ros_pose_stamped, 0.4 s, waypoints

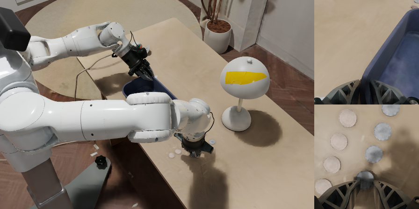R 482 -266 11, 14 6 -99, 40 -92 0, 23. L 560 130 47, 38 -60 -71, -83 -56 4, 11. Camera -43 -792 1086, 38 55 -74, 82 -57 0
right_pose: {position: {x: 0.4822, y: -0.2663, z: 0.0105}, orientation: {x: -0.976, y: -0.203, z: -0.074, w: 0.014}}
right_gripper: {position: 0.0227}
left_pose: {position: {x: 0.5601, y: 0.1297, z: 0.0471}, orientation: {x: 0.819, y: -0.426, z: 0.330, w: 0.194}}
left_gripper: {position: 0.0106}

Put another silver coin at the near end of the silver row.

right_pose: {position: {x: 0.4831, y: -0.2662, z: 0.0013}, orientation: {x: -0.976, y: -0.204, z: -0.075, w: 0.015}}
right_gripper: {position: 0.0164}
left_pose: {position: {x: 0.5601, y: 0.1296, z: 0.0471}, orientation: {x: 0.820, y: -0.426, z: 0.330, w: 0.194}}
left_gripper: {position: 0.0032}
